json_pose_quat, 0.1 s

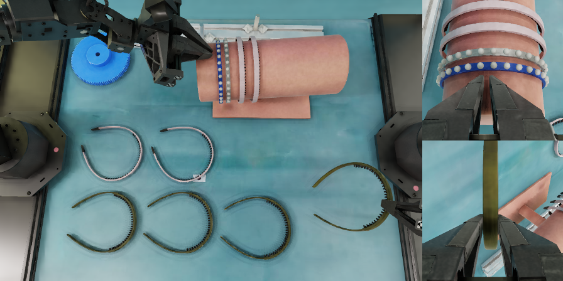R -127 -305 156, 29 61 -74, 10 75 65, 11. L 152 24 211, 5 -84 -53, -100 -6 -1, 0. Camera -149 2 690, 26 3 -96, 1 -100 -2
{"right": {"position": [-0.127, -0.305, 0.156], "rotation": [0.120, 0.097, 0.928, 0.340], "gripper": 0.011}, "left": {"position": [0.152, 0.024, 0.211], "rotation": [0.328, 0.635, -0.604, 0.353], "gripper": 0.000}}

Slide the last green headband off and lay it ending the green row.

{"right": {"position": [-0.162, -0.315, 0.136], "rotation": [0.108, 0.109, 0.891, 0.427], "gripper": 0.000}, "left": {"position": [0.150, 0.028, 0.199], "rotation": [0.326, 0.640, -0.608, 0.338]}}
